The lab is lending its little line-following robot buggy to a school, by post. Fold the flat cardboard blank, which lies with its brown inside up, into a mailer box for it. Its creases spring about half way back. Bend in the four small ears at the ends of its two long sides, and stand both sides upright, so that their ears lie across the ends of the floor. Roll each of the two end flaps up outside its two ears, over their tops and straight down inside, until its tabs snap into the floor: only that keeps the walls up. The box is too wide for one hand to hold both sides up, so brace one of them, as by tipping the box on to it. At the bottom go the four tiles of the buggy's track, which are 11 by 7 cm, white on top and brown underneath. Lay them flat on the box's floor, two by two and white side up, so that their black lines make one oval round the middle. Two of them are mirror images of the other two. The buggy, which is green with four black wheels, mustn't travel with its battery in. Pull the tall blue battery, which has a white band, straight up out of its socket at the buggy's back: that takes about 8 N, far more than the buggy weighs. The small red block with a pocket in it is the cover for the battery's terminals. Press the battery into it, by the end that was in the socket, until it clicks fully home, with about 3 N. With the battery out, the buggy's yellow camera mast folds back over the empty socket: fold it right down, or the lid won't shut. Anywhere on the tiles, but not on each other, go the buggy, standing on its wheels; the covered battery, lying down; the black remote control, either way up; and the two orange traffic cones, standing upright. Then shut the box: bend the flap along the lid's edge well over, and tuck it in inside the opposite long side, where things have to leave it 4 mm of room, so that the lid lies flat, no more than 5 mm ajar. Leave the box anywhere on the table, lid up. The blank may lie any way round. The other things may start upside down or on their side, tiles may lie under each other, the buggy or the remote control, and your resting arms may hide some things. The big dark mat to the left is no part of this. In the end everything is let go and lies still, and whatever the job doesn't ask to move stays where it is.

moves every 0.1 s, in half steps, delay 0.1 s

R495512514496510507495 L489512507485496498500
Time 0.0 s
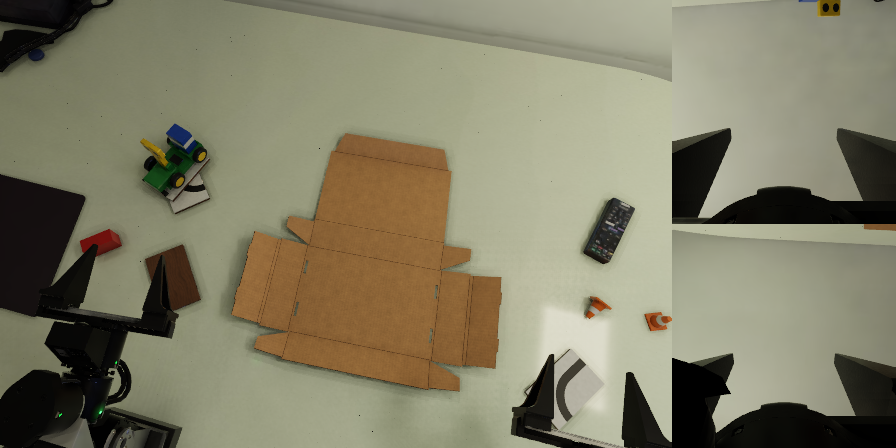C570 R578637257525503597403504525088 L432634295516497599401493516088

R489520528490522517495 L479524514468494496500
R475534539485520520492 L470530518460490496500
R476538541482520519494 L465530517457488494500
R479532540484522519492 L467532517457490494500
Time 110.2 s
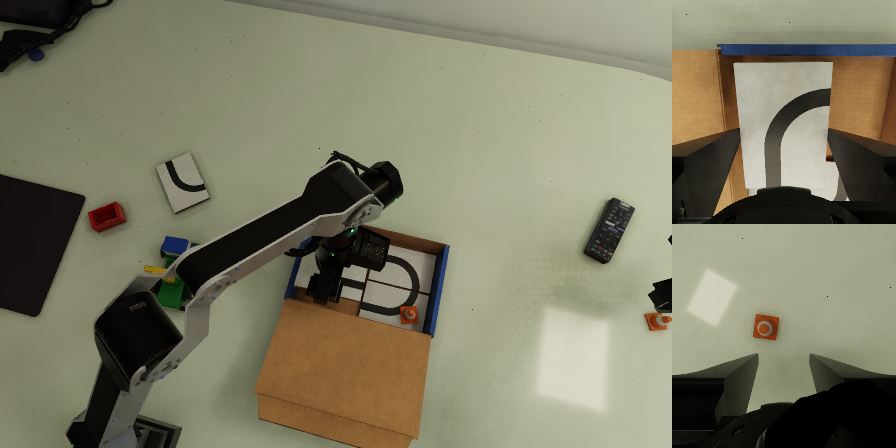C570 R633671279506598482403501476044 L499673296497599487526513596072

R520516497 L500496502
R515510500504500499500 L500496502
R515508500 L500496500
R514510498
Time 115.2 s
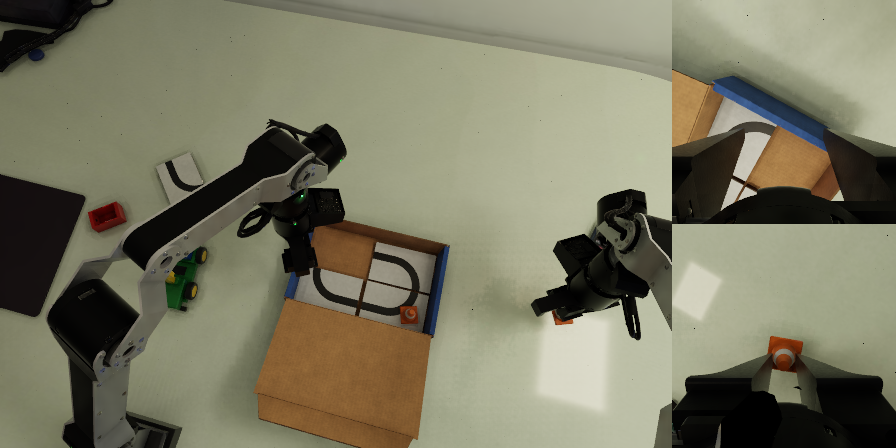C570 R592676278506598483403501475019 L483671306500599487477513597065

R439492503 L476488519504476499500
R419490506 L469488523504472499500
R445492504 L476488519504480499500
R447492501 L478488518504482501506
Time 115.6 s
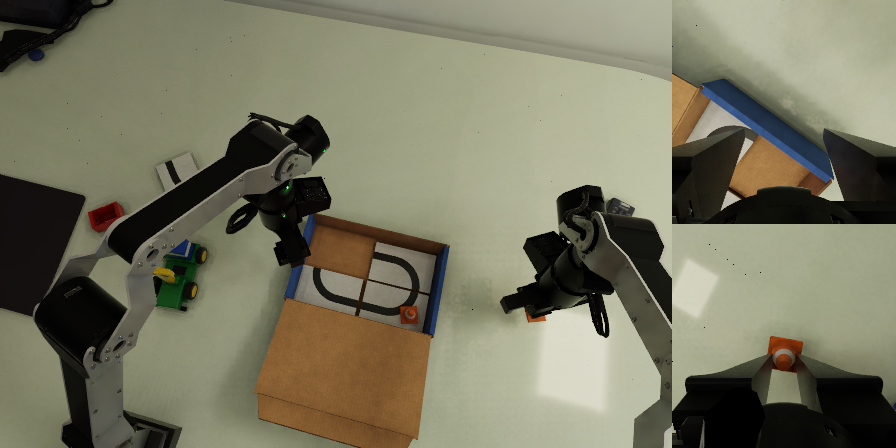C570 R580675279506599484403501475019 L479671309501599488464512593065

R438492501 L476488521504478501506
R418490502 L469488524504474501500
R447492501 L476488519504482499500
R449490501 L478488518504482499500
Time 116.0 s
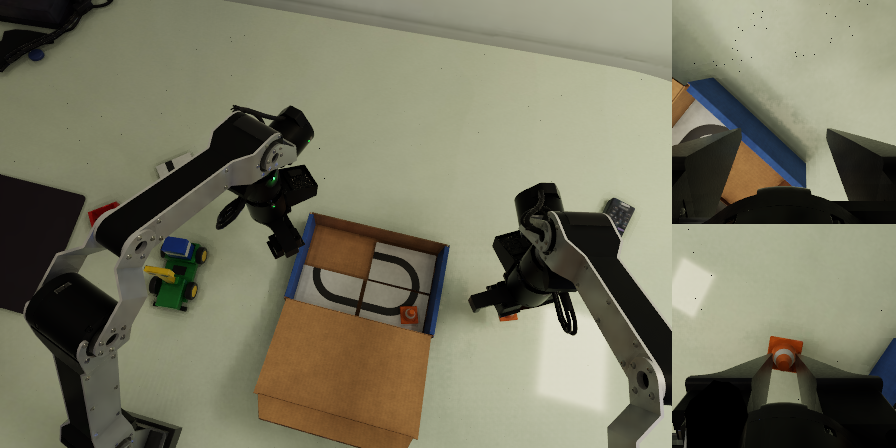C570 R569674279506599484403501475019 L475671312502599489452511587071

R439490503 L474490519504476501500
R419488504 L469490524506472500500
R444490506 L478488518504482501500
R448490505 L478488518504482501506
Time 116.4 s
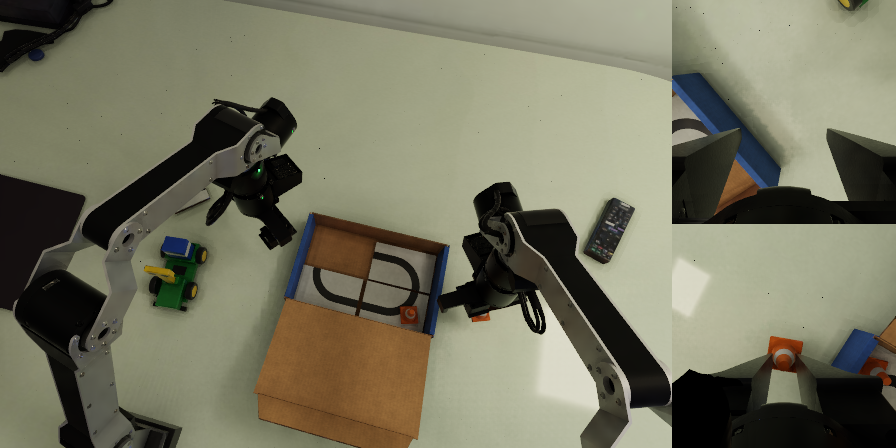C570 R557673279506598484403501475019 L470671315502599490440509579071

R437492506 L474488521504478501506
R419490506 L467490523504474501500
R446492506 L476490519504482501500
R448492505 L478490518504482501500
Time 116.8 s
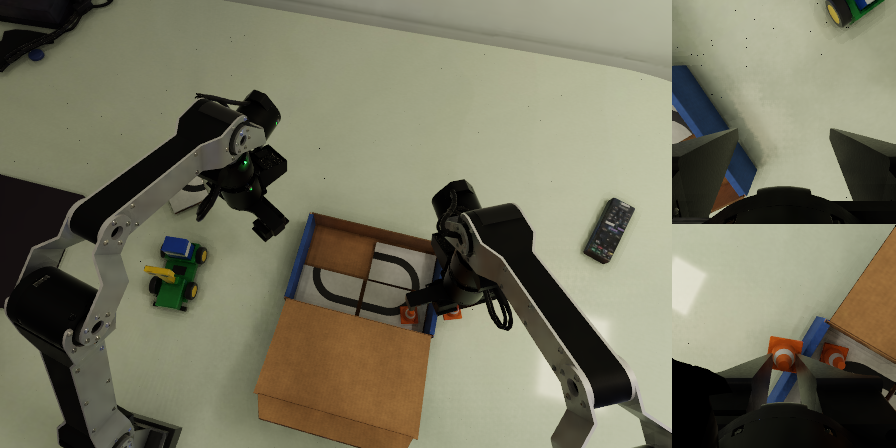C570 R545672280506598484403501475019 L465671318502600491430508571076

R437492506 L474490521504476501500
R419492504 L467490525504472501500
R445492504 L476490521504482501500
R448502505 L476492521504482501506
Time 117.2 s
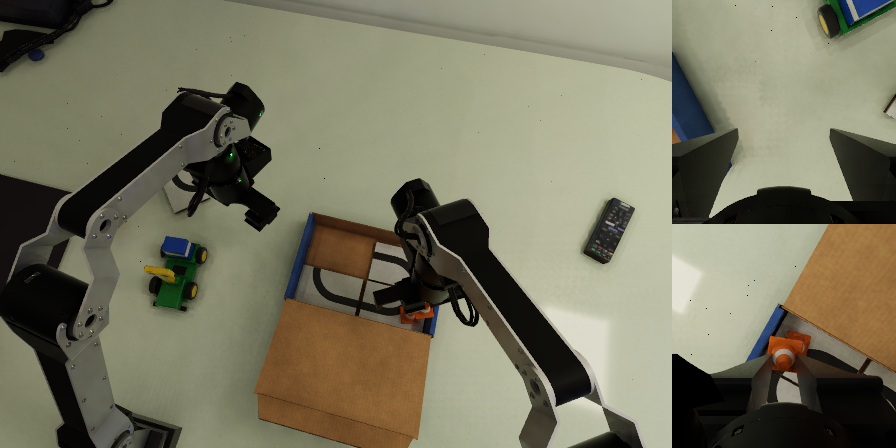C570 R534671280506598484403501475019 L461670321503600492421507560076

R437510506 L471492524504474501506
R425516505 L466492527504472501500
R453508502 L458494531505468503500
R484500502 L455496534503462503500
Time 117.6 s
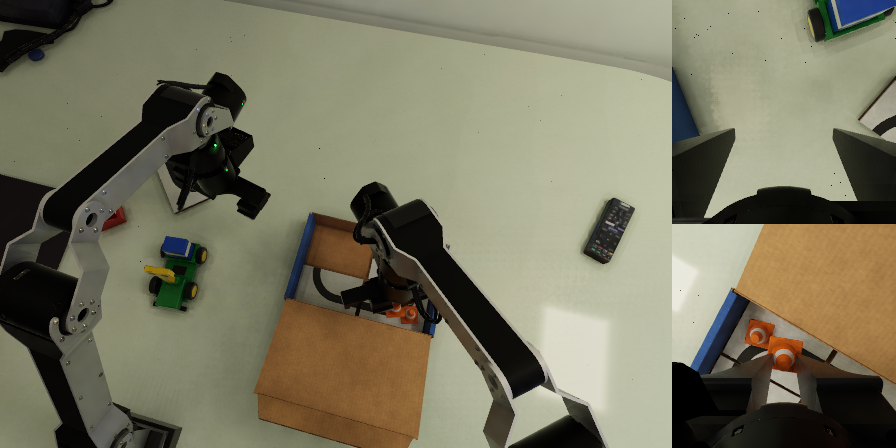C570 R523673281506598484403501474019 L456669325503600494412505547081

L449498536503460503507
R499496502 L447500536503460503507
L449500534501460504500
L449500536501458504500
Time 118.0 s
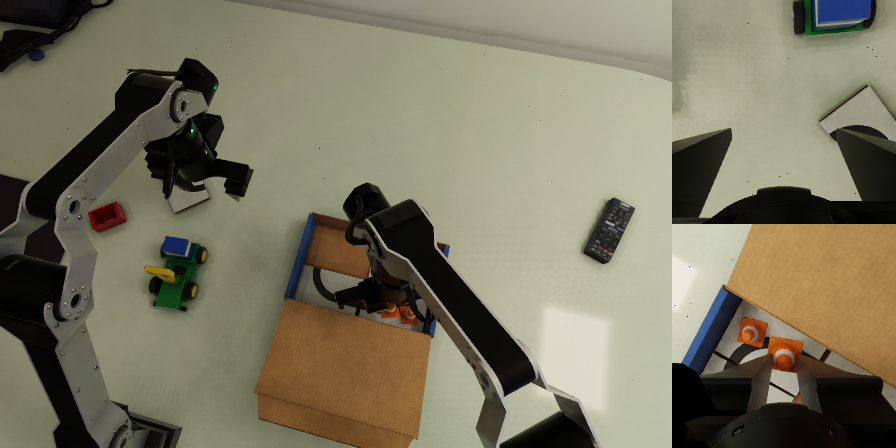C570 R522673281506598484403501474019 L447669332503600497403503522087

L449502534501458504500
L449504534503460503500
L449508534503460503500
L449510534501460504500
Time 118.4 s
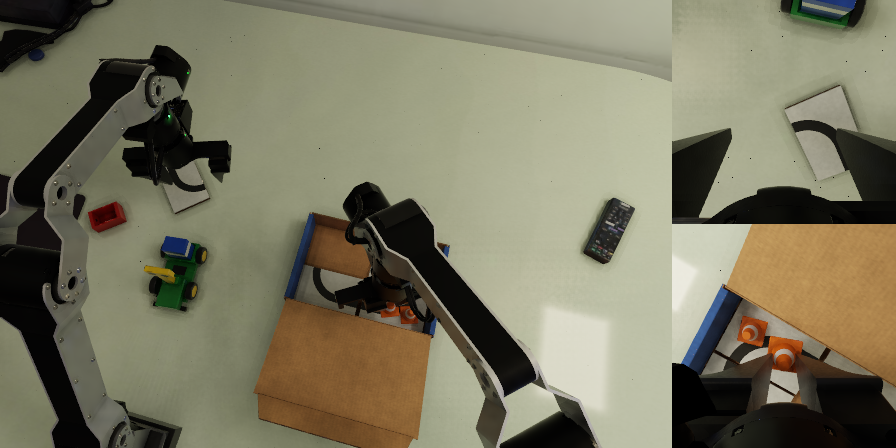C570 R522673281506598484403501474019 L438670338501600499400501494087

L452516531500462502500
L459518527500466502500
L468516521500474502500
L477516516502482501500
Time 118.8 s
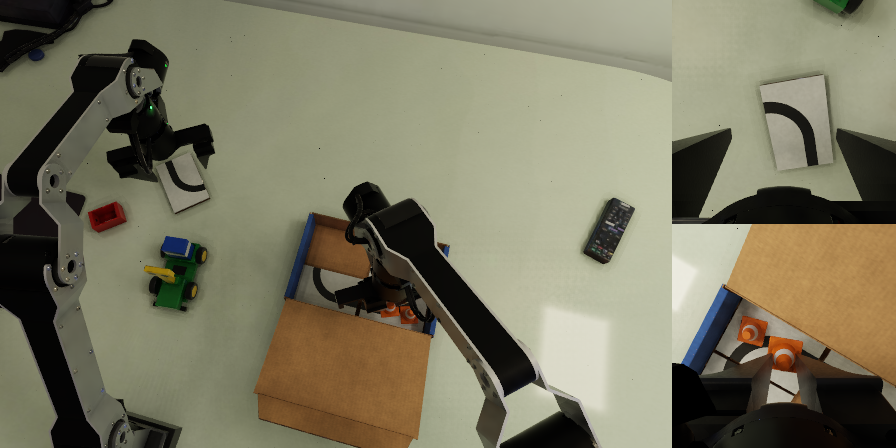C570 R522673281506598484403501475019 L430673343500600499404500471087

L485516512502486501500
L487516507500488502500
L489516505499490502500
L489516505499490502500
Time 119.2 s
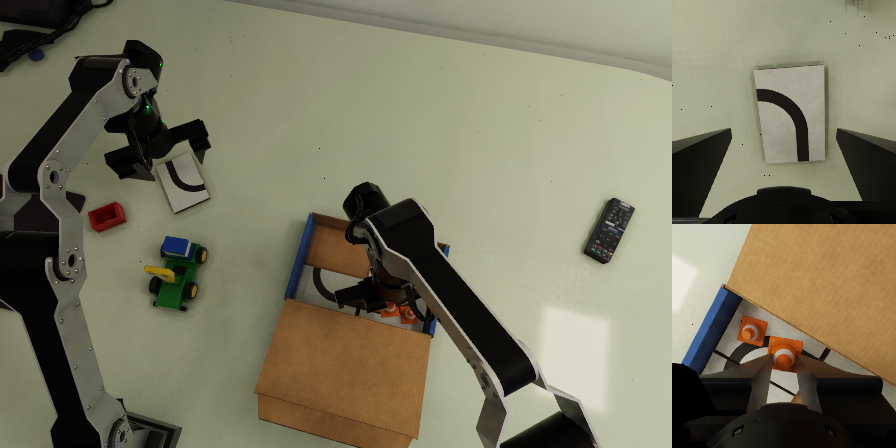C570 R522673281506598484403501475019 L427675346500600501407500463087

L489514505500490502500
L489514507502490501500
L491510504500492502500
L494506500
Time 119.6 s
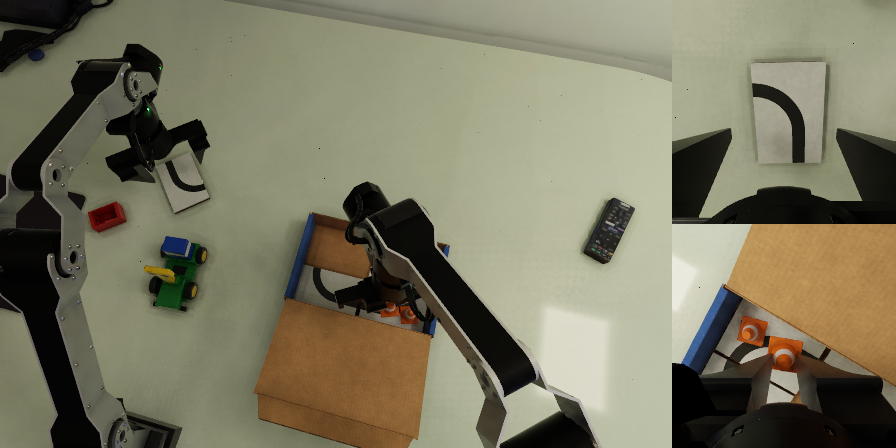C570 R522673281506598484403501475019 L426678347499600501409500458087

L496502499
L496500501
hold
L496498499
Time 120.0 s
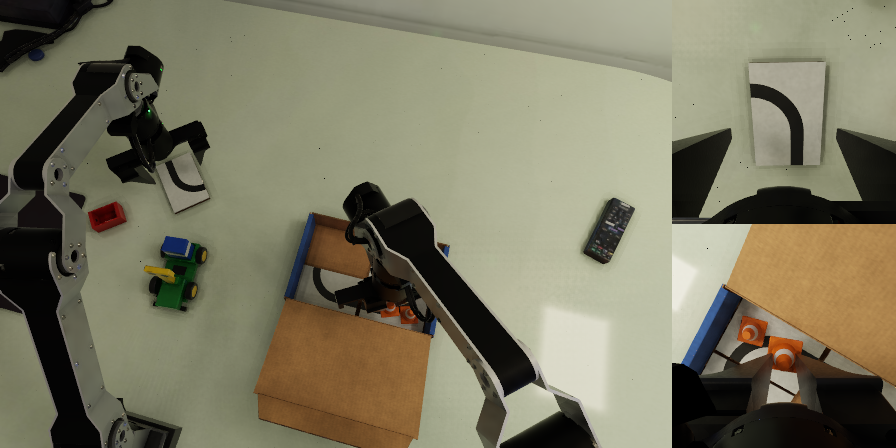C570 R522673281506598484403501475019 L426679347499600501410499457087

hold
hold
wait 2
R500522502496502501490 L500530500
R500544506494502500490 L500560500
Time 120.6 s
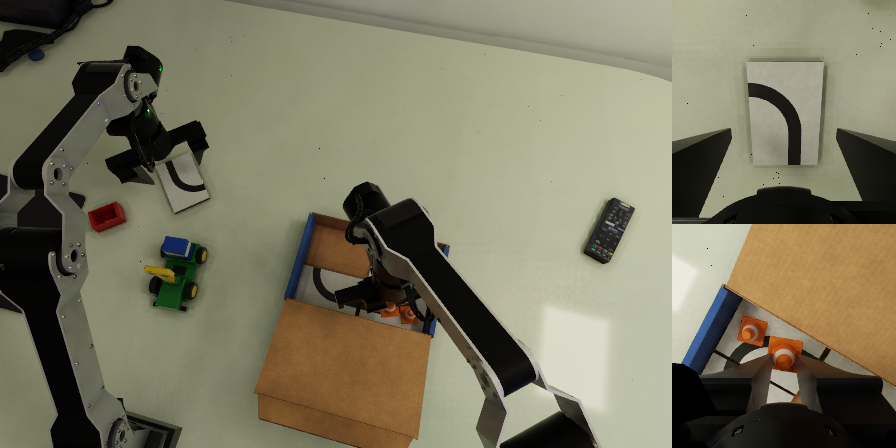C570 R522673281506598483403501475019 L425679347499600501410499457087

R499542504493500498490 L499556496
R499544502 L500546492
R499546502 L500536498
R500542502 L500522502
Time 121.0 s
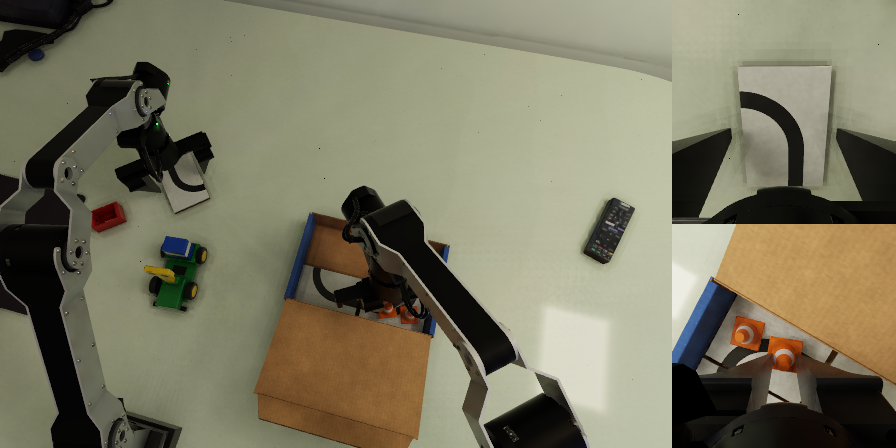C570 R521680282506598481403501475019 L425687347499600501410499457087

R503536495 L500514498
R501518496 L500506500500500500468
R500508498 L500504502502500500468
L500502502502500500479
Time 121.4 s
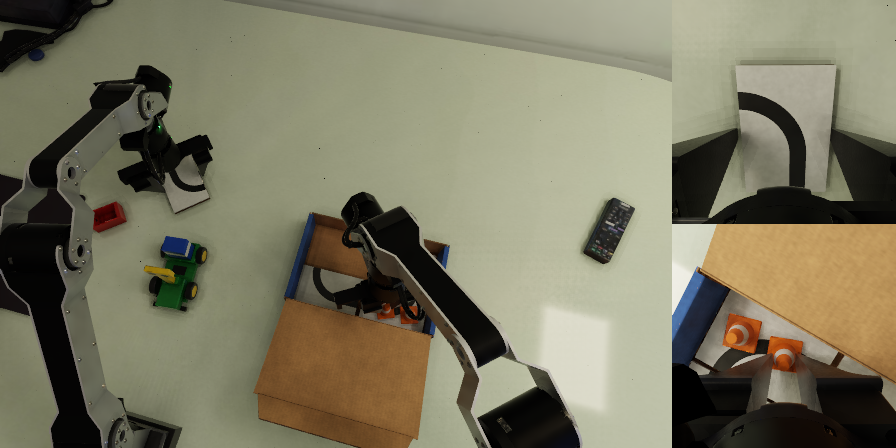C570 R521685282506598481403501475019 L425689347498600501410499457074

L500504500500500500484
L500502500500500500484
L500502500500500500484
R502502500500500500514 L500502500
R502502500500500500512
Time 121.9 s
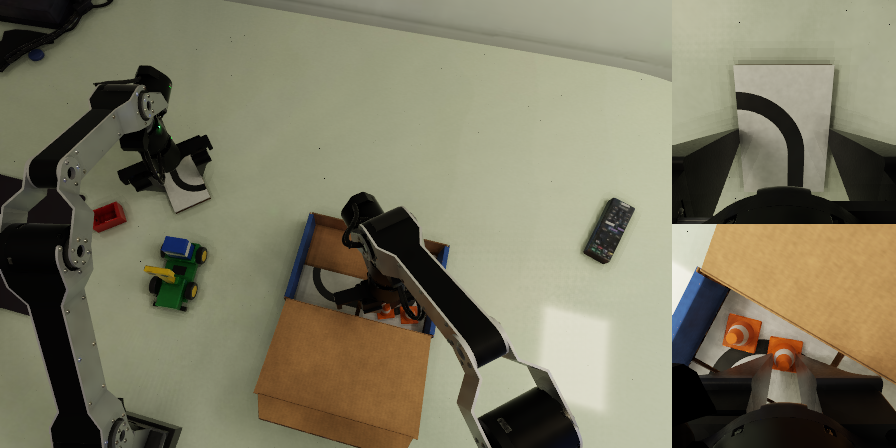C570 R521685282506598481403501475020 L425689347498600501410499456072

R500502500500500500509
hold
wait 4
R500468506 L504474499500504500490
R501438512 L507446496500506500490
